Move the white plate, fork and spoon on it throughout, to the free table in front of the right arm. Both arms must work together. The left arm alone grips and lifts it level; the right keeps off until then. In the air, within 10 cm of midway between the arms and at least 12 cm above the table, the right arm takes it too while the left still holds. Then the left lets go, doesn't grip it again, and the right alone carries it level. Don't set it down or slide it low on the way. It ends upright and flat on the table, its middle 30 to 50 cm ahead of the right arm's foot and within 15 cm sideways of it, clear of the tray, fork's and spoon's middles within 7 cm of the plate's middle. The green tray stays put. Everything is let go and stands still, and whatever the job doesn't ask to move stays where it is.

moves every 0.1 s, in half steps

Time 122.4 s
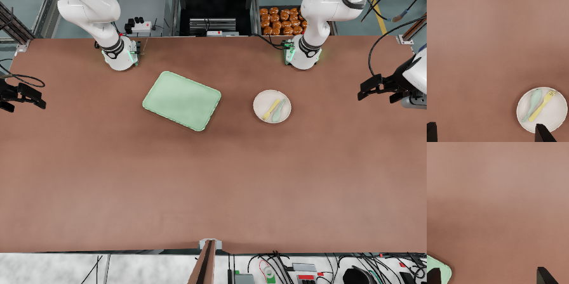C572 R362645322500600504401500489089e362596436 L616646329498600509400497508090e624596439

L498516510500502502460
L495534519499502504460
L490568539499506506460
L485592558498508510460
L478618585497510514470
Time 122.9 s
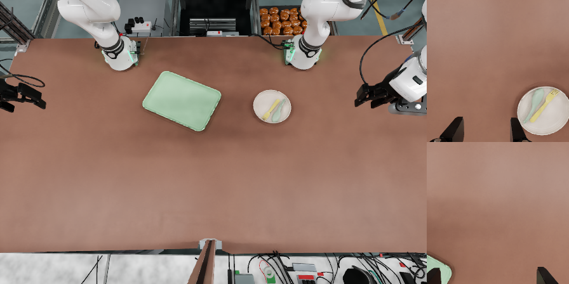C572 R362645322500600504401500489089e362596436 L616656331497599511401496510039e624595443

L474634607496512517479
L473644619493512519495
L474648624493512521500
L474650624493512521500
L475648622493512521500
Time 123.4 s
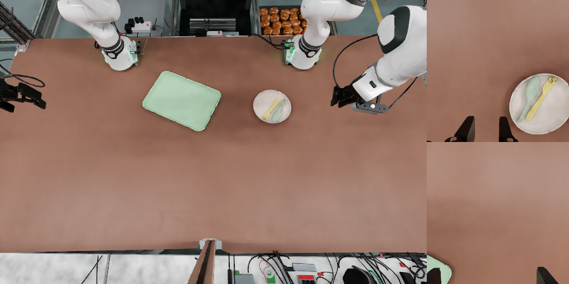C572 R362645322500600504401500489089e362596436 L612682347489599512402487516026e624593456

L474648615491512520500
L473646613491512520500
L471646606491512520500
L468644599491512520500
L464636584491512518500
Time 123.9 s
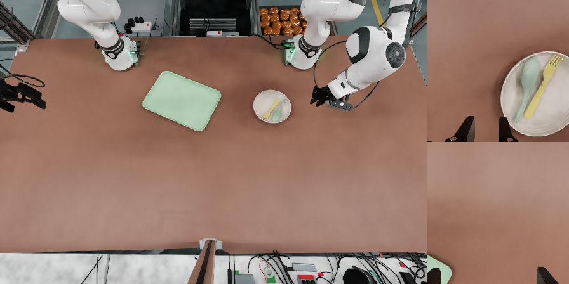C572 R362645322500600504401500489089e362596436 L608713365480597512405478524026e625593464

L464628569494510517500
L463612548494510515500
L466602528495508513500
L472586513497506512500
L476574504498506510500
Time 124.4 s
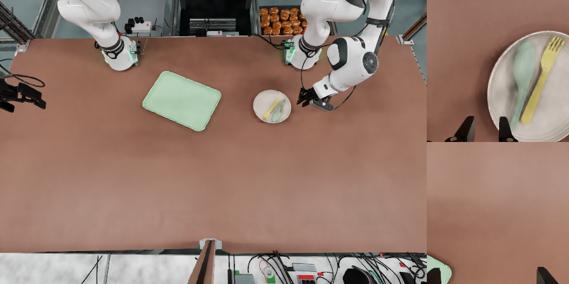C572 R362645322500600504401500489089e362596436 L601736377473596511409470530026e625593458

L482554497498504508500
L487538495497504505500
L491520494
L494508492
L494502490
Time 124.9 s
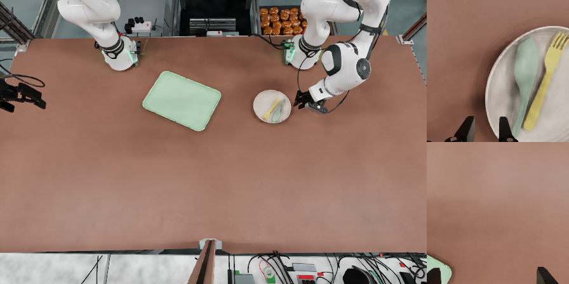C572 R362645322500600504401500489089e362596436 L600742377472595512410469531026e624593452

L494500490
L494500490
L496500493
L497502495
hold
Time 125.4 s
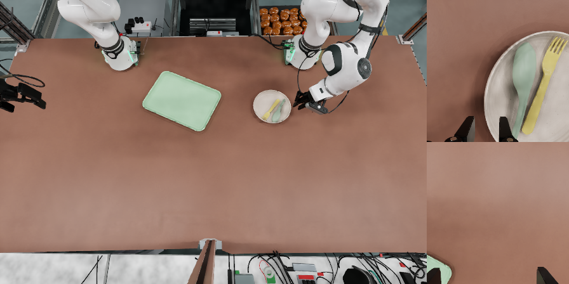C572 R362645322500600504401500489089e362596436 L599741376470595510411468532026e624593452

hold
hold
hold
hold
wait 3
L496526499
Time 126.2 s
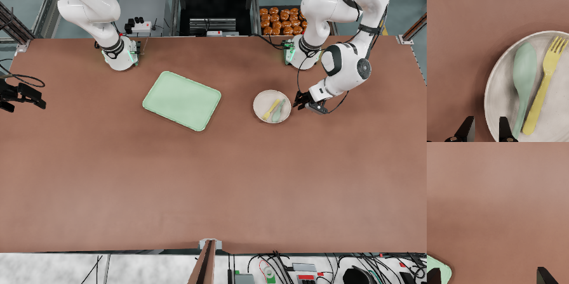C572 R362645322500600504401500489089e362596436 L599742376470595510411468532026e624594450

L492554500
L485580502
L481598510
L481586510
L482568506
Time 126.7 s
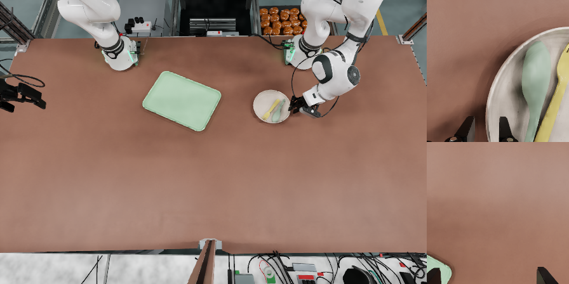C572 R362645322500600504401500489089e362596436 L597755377470595510411468532026e620596439

L486538498
L489516495
L491502496
L492494498
L494494500
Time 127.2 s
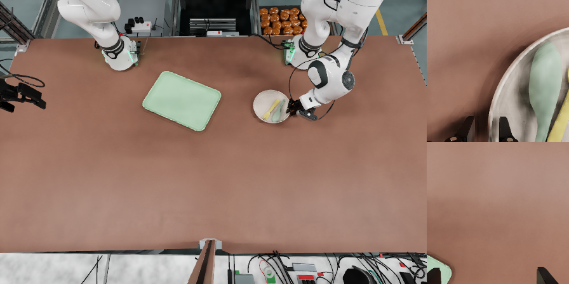C572 R362645322500600504401500489089e362596436 L596759377470595511410469532026e618598433

L493494502
L494494500
L498494501
L500494500500498500474
L502494500500498500474
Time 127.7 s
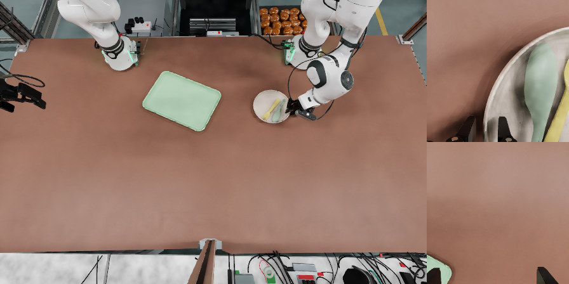C572 R362645322500600504401500489089e362596436 L595759377470595511411469532016e618598433

L502494500500498500476
L502494500500498500492
L500494502500498500495
L500494502500500500495
L500494502500500500495
L500494502
L500494502
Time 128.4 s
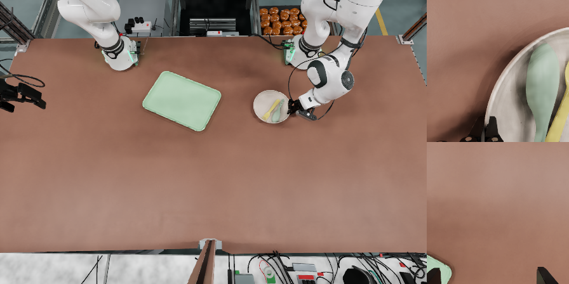C572 R362645322500600504401500489089e362596436 L595759377470595511411468532005e618598433

L500496502
L499496504
L500498506
L500500506
L500500506
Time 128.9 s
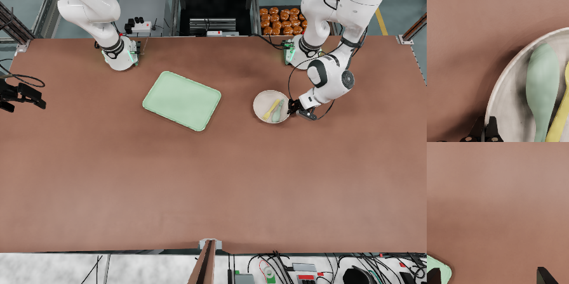C572 R362645322500600504401500489089e362596436 L595758377470595510410469532005e618598434

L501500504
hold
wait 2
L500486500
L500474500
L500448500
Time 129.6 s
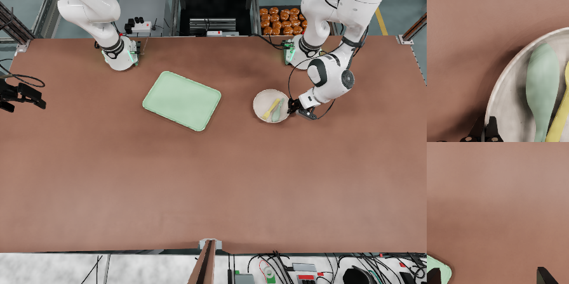C572 R362645322500600504401500489089e362596436 L595757377471595511410469532005e619597436

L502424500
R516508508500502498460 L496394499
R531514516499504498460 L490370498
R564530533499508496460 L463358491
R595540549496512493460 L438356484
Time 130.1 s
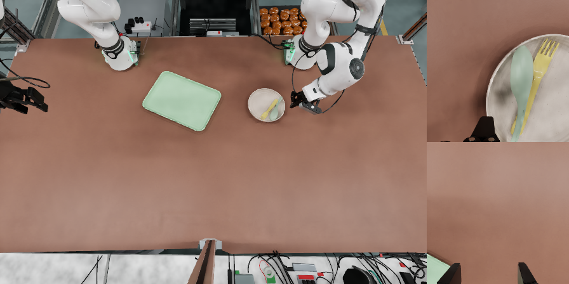C572 R364647322500600505401501489057e362596436 L593740376471595512410469531000e623593452

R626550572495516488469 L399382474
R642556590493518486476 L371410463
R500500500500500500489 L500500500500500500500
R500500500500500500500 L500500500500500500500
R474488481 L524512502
